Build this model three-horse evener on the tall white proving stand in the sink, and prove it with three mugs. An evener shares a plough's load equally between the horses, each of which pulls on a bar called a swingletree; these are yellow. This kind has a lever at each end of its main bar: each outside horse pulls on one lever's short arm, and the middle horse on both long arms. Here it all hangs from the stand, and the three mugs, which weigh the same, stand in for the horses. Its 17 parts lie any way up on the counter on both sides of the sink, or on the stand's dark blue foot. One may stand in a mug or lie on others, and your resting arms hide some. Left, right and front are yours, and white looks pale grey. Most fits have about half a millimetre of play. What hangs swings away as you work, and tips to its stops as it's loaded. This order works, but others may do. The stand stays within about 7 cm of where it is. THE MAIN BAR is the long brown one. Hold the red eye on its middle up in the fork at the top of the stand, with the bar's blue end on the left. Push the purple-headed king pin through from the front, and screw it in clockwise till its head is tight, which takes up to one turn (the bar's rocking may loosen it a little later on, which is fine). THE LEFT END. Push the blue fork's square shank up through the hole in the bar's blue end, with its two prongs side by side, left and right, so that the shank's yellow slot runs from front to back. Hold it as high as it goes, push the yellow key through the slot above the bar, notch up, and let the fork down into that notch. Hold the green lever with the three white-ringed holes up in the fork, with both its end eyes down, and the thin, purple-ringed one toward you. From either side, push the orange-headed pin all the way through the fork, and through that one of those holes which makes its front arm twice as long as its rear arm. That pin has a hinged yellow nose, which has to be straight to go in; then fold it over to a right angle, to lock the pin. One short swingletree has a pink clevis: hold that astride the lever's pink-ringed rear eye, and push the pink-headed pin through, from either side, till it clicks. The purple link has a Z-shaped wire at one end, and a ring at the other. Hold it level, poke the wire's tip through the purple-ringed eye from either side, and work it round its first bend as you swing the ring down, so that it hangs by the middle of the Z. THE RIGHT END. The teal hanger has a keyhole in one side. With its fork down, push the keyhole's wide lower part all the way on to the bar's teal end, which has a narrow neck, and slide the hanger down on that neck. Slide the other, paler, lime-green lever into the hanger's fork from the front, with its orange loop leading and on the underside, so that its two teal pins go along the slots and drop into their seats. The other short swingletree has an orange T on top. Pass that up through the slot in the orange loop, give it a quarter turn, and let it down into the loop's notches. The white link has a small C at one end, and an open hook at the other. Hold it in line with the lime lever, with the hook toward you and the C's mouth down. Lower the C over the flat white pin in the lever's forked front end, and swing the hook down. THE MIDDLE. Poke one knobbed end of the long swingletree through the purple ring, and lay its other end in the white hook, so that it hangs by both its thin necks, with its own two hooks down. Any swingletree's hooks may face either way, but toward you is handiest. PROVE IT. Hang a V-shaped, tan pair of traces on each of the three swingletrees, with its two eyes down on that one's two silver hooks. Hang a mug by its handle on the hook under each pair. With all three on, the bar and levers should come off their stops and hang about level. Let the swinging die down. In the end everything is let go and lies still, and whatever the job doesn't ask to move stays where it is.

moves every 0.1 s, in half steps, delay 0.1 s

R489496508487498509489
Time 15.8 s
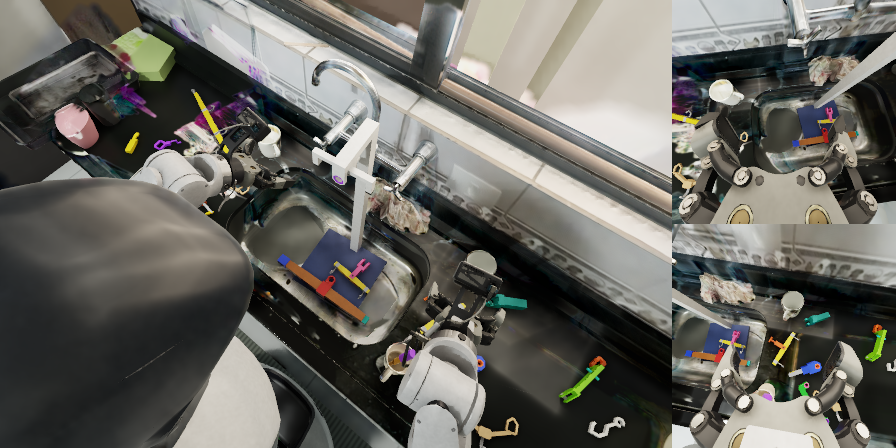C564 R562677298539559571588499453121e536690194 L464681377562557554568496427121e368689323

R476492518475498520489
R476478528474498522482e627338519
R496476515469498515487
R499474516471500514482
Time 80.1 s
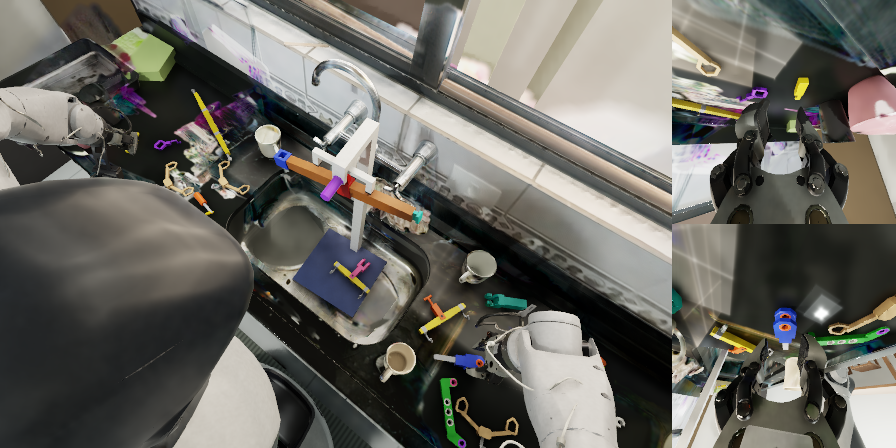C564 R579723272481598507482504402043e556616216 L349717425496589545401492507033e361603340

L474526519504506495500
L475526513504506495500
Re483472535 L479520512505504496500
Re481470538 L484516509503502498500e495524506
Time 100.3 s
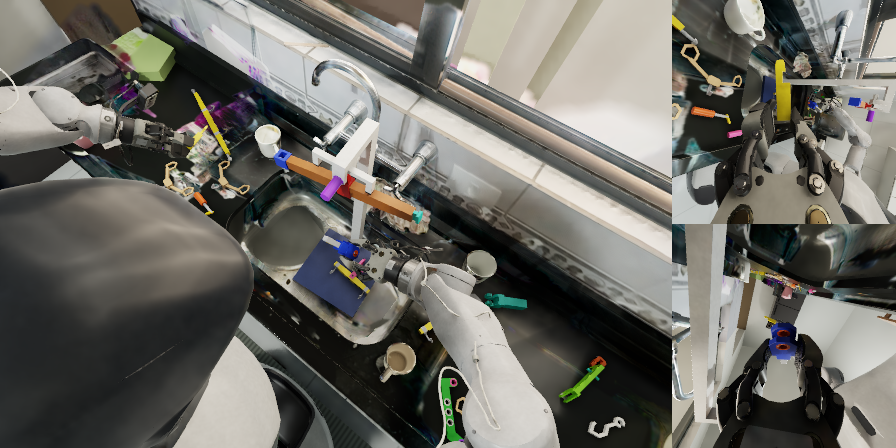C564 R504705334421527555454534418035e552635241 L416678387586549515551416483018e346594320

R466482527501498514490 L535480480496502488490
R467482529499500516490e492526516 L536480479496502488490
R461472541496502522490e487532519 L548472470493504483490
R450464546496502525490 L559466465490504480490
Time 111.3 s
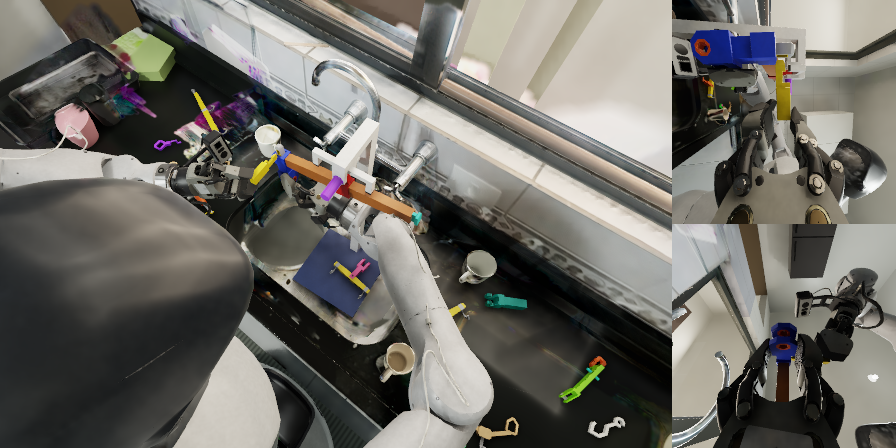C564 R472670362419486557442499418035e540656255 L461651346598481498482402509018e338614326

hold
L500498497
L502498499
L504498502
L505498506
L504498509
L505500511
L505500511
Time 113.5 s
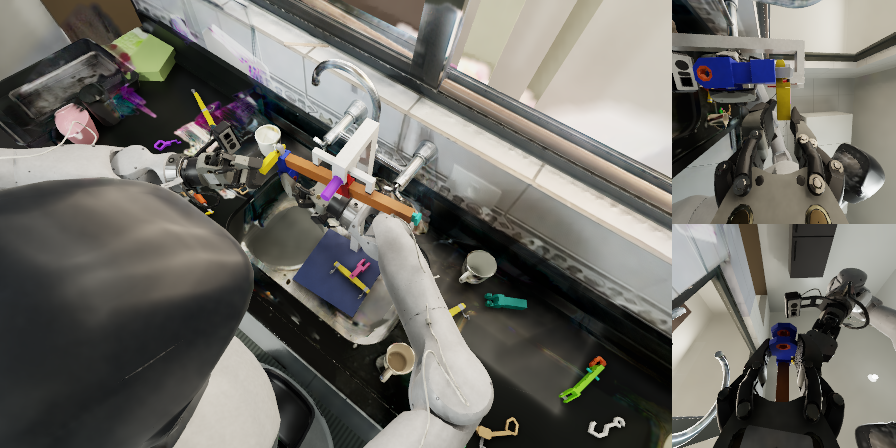C564 R472670362419486557442499418035e540656255 L465650352598481497481402509018e338622328

L505500506
hold
hold
hold
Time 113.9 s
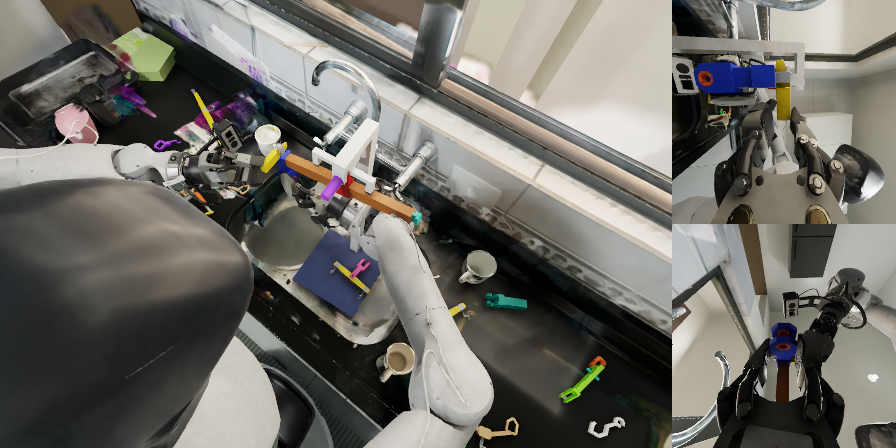C564 R472670362419486557442499418035e540656255 L466650353598481497481402509018e338623329

hold
L500502500501502502508
hold
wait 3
L500500500500500500514
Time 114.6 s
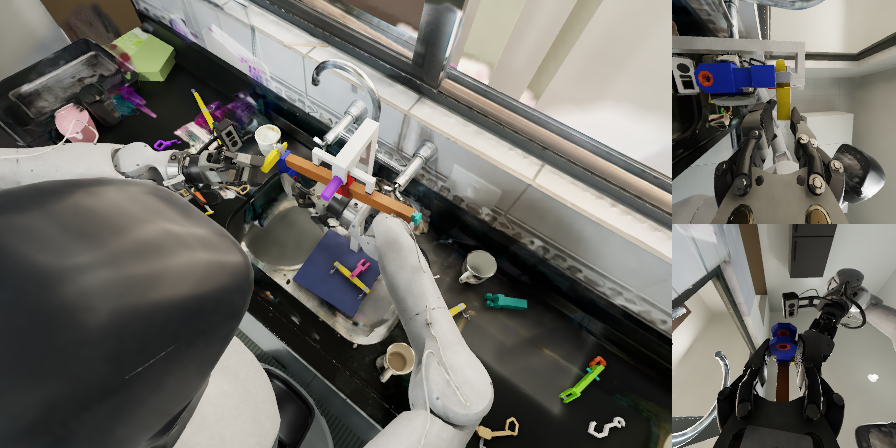C564 R472670362419486557442499418035e540656255 L466650353598481497482402509018e338623329

L500500500500500500512
L500498500502500499507
L500498500
hold
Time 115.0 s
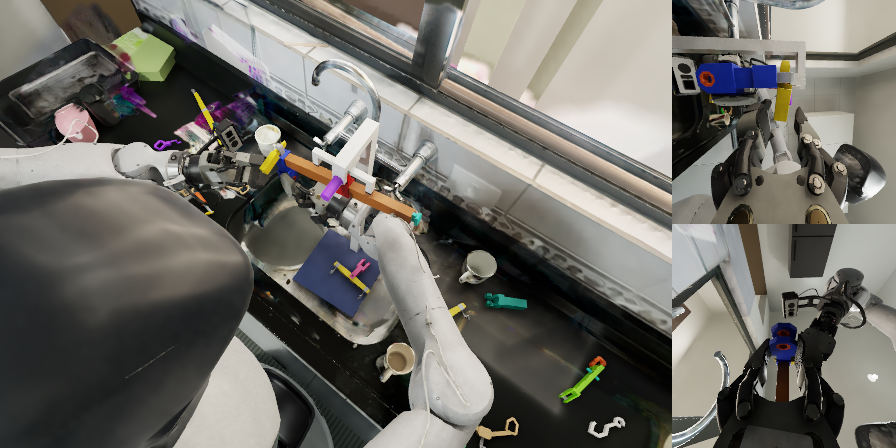C564 R472670362419486557442500418035e540656255 L466650353598482496482402508029e338623329

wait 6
L478504501
L457508502
R503506498498500497490 L445514505
R505510496495500494490 L445514505
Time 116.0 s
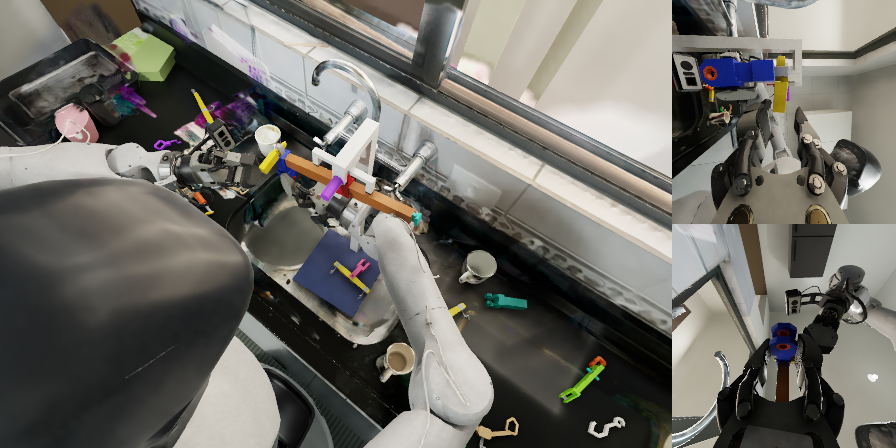C564 R472670362419486557442499418035e540656255 L460650353598480496480402508029e338619327

R506514495495500494490 L466512505
R505514496e501516492 L490506503
R503510498e500518493
R502506499
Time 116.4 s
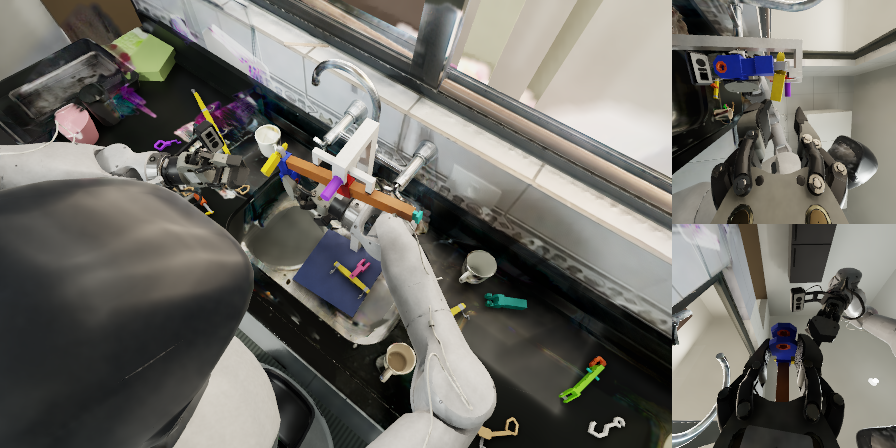C564 R473672362419490557442500418035e541656254 L455652353598481497481402508029e338614325

R502506499
R502506499
R502506499
R502506499500500497514
R502504499500500497511
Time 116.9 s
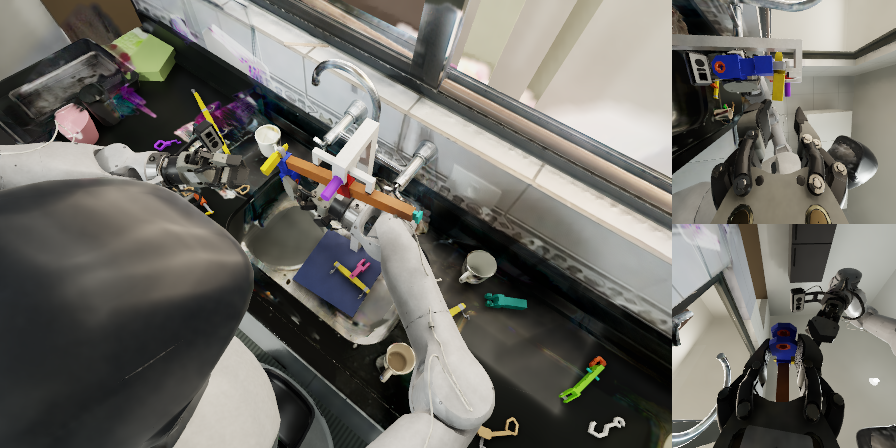C564 R473672361419490558442500418036e541658254 L455652353598481496481402508029e338614325

R502502499500500500508
hold
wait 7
R515500489
R527502483
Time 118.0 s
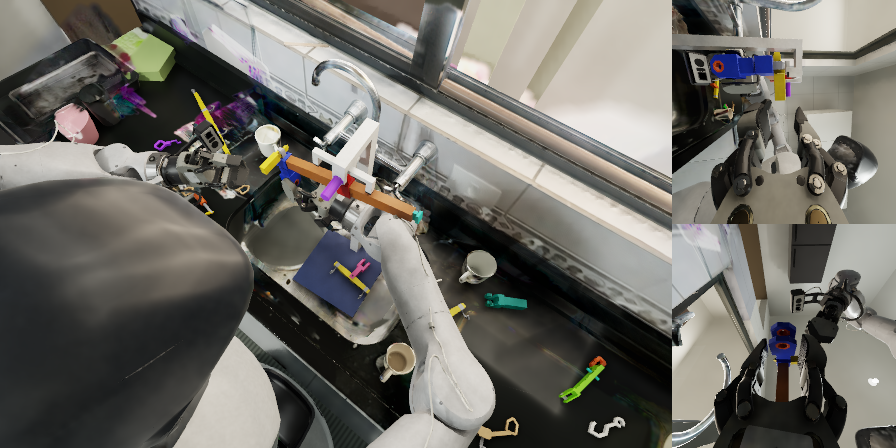C564 R473672361419490557442500418045e541658253 L455652353598481496482402508029e338614325

R531502485
R525502487
R519500489 Le492512496
R516500491 Le491514494
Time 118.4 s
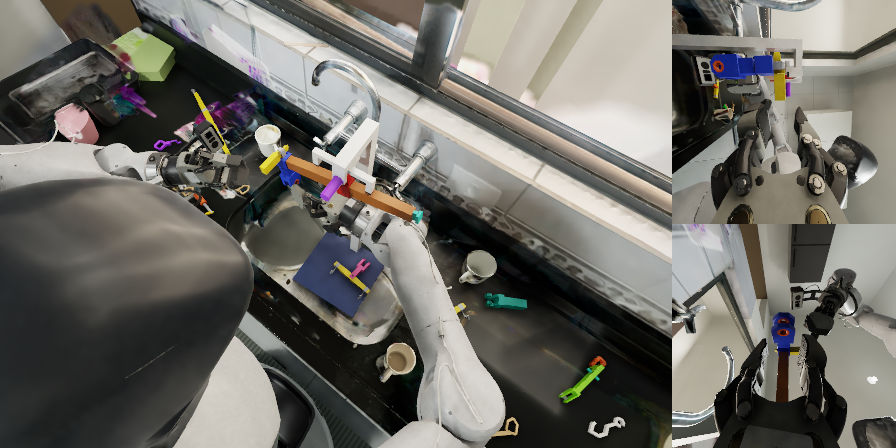C564 R478673358419490557442500418045e544658250 L455652353598482496482402508029e338614325

R511500492
R511500492e506508488
R511498495e505508489
R511498495
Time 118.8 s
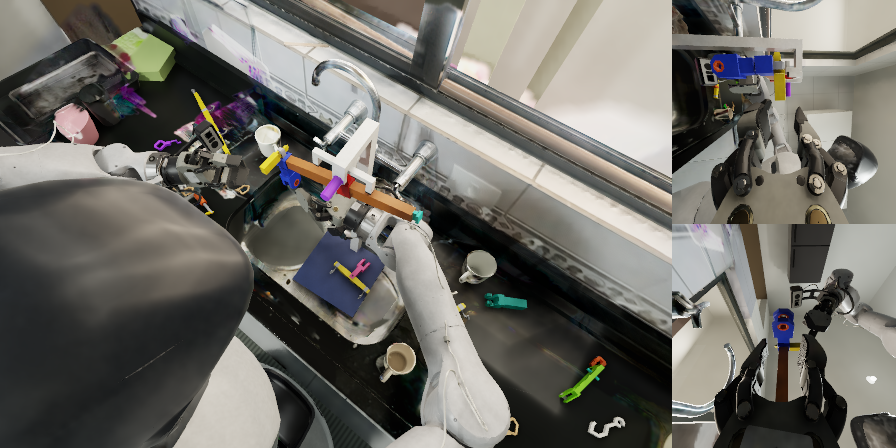C564 R481673356419490557442500418045e545658248 L455652353598481496482402508029e337615324

R511500495
R508500497
hold
hold
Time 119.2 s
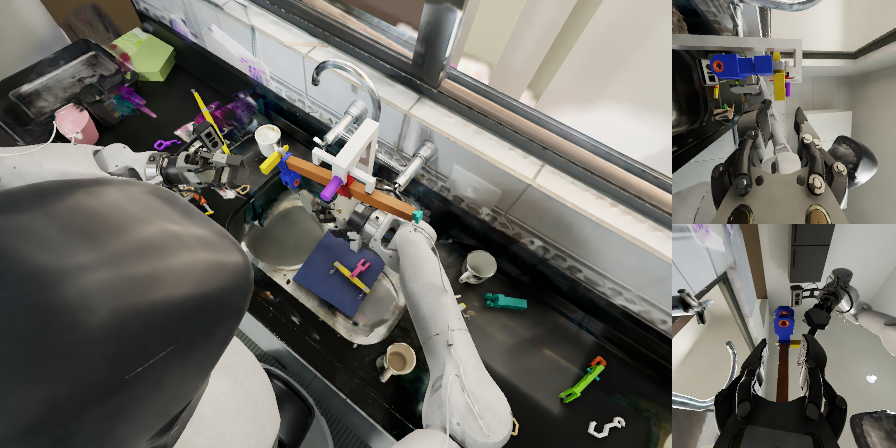C564 R482674355419490557442500418045e546658247 L455652353598481496482402508029e337615324

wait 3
L483524510492496513500
L466548522486494528500
L473536517491496521500
L471534518492496520500
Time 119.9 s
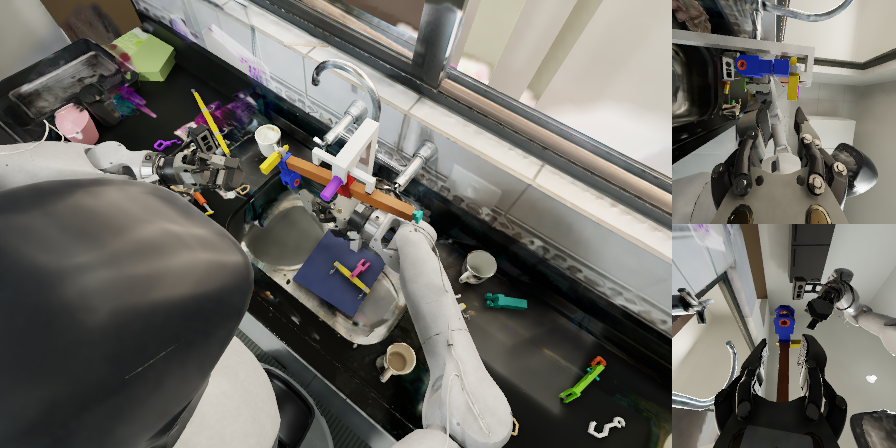C564 R482673355419490557442500418045e546658247 L451657355600492499492401514029e337611322

L464550521487494529500
L472536520494494522500
L473534517492496520500
L464548521487494529500
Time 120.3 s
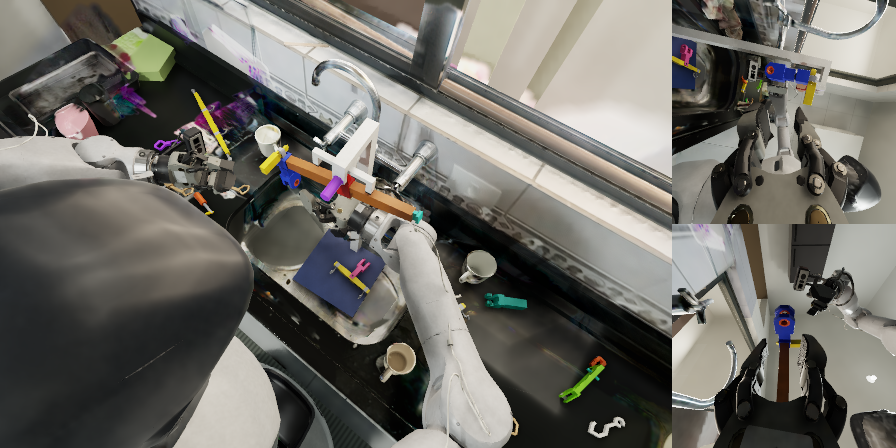C564 R482673355419490557442500418045e546658247 L446665359600508502508402521029e338606320

L472532520492494520500e515470497
L474532519492496520500e518472502
L464550521487496529500
L471532518492496520500
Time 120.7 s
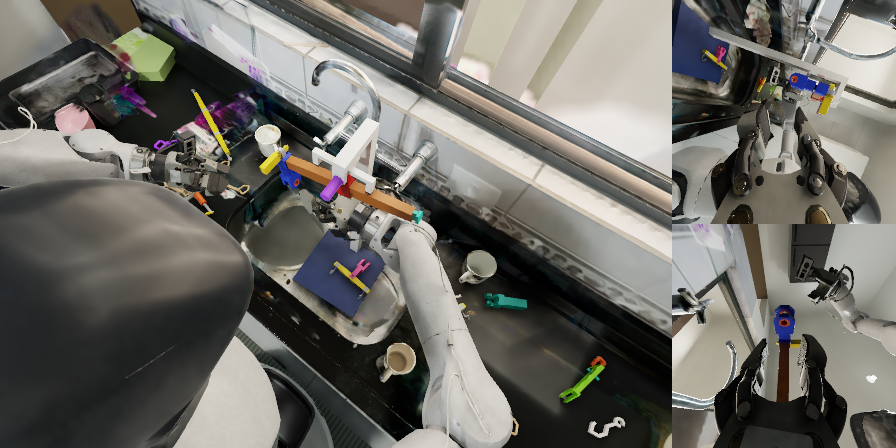C564 R482673355419490557442500418045e546658247 L440674362596526504524408529029e340601320

L474530519492496520500
L465546523488494528500
L474532519492494520500
L473534517492496520500
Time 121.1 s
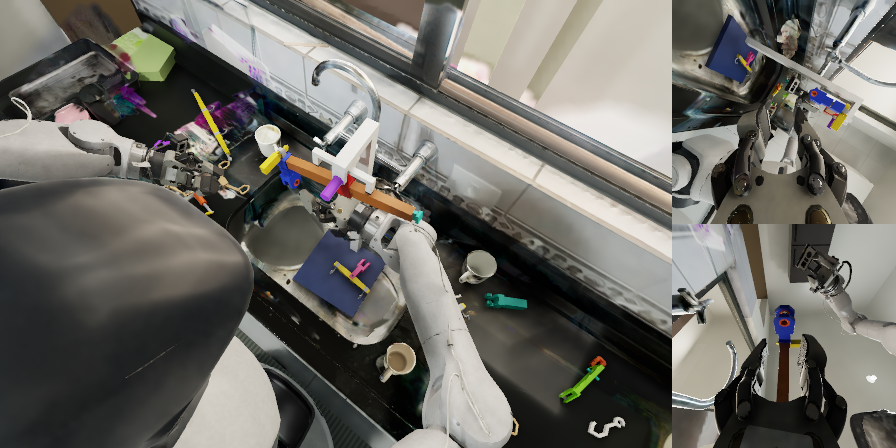C564 R482673355419490557442500418045e546658247 L433682366590543505538415537029e342599320

L464546521488496528500
L474532519492496520500e519486513
L476532518492496520500e523486515
L464548521488494531500
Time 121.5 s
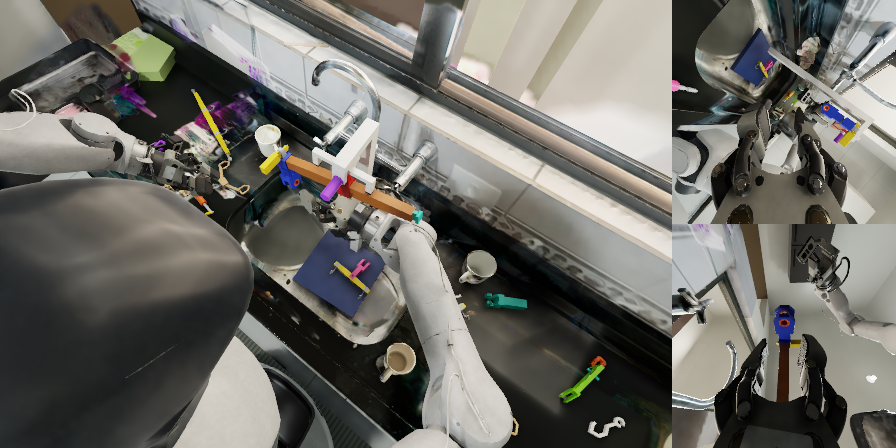C564 R482673355419490557442500418045e546658247 L428690369582557504549425544029e345598323

L474532519494496522500
L476530518492498520500
L464546521487494529500
L477534519494496519500
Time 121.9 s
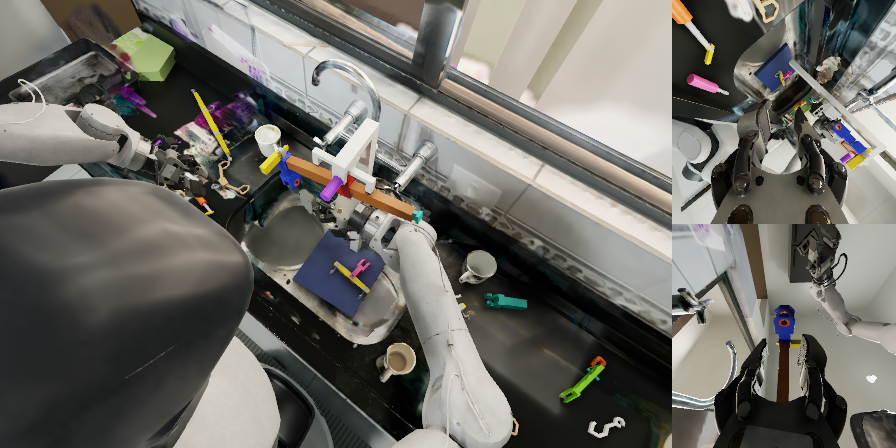C564 R482673355419490557442500418045e546658247 L421699373570572502561440552029e348597326

L477534516493498517500
L465548523486494528500
L477534519492496520500
L478534518492496520500
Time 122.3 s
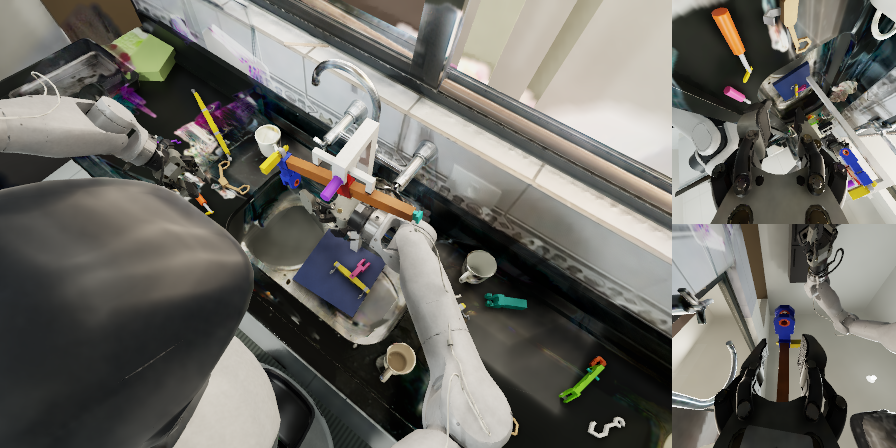C564 R482673355419490557442500418045e546658247 L415707377557582498568455558029e351600331

L465546520487494529500
L476534518491496519500
L481530514493498515500
L473536514491496521500
